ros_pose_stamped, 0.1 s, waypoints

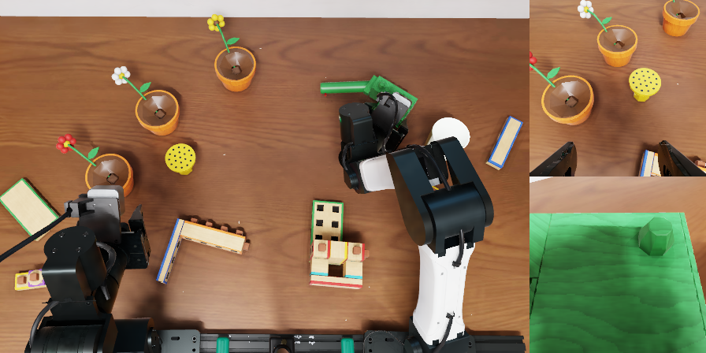R 485 -241 26, 73 -54 -42, -60 -80 1, 63. L 207 254 226, 82 2 -57, 3 -100 1, 47. Camera 24 31 901, 34 0 -94, 0 -100 0
right_pose: {position: {x: 0.4852, y: -0.2411, z: 0.0260}, orientation: {x: 0.800, y: -0.263, z: 0.511, w: 0.172}}
right_gripper: {position: 0.0629}
left_pose: {position: {x: 0.2068, y: 0.2537, z: 0.2262}, orientation: {x: -0.886, y: -0.014, z: -0.464, w: 0.003}}
left_gripper: {position: 0.0475}

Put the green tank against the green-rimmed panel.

right_pose: {position: {x: 0.4869, y: -0.2587, z: 0.0670}, orientation: {x: 0.768, y: -0.320, z: 0.530, w: 0.163}}
right_gripper: {position: 0.0224}
left_pose: {position: {x: 0.2069, y: 0.2537, z: 0.2257}, orientation: {x: -0.885, y: -0.012, z: -0.465, w: 0.003}}
left_gripper: {position: 0.0477}
